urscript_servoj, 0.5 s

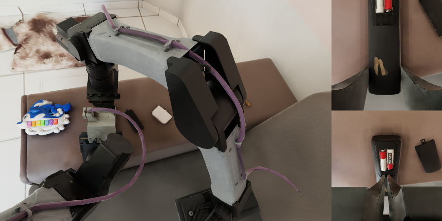R joints 34 126 102 -65 1 46, 324 14 59, 3 0 -100, -21 -98 -1, 3. L joints -55 83 24 8 -30 -31, 223 35 19, 72 -16 -67, -22 -98 0, 46. Camera 55 1 586, 38 -26 -89, -29 -95 16
servoj([0.5907, 2.1944, 1.7887, -1.1384, 0.0178, 0.8043]) # right
rq_move(245) # right
servoj([-0.9532, 1.4440, 0.4237, 0.1320, -0.5176, -0.5464]) # left
rq_move(119) # left

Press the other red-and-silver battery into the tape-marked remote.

servoj([0.5801, 2.2029, 1.7939, -1.1633, 0.0028, 0.7943]) # right
rq_move(244) # right
servoj([-0.9549, 1.4458, 0.4185, 0.1417, -0.5077, -0.5477]) # left
rq_move(254) # left
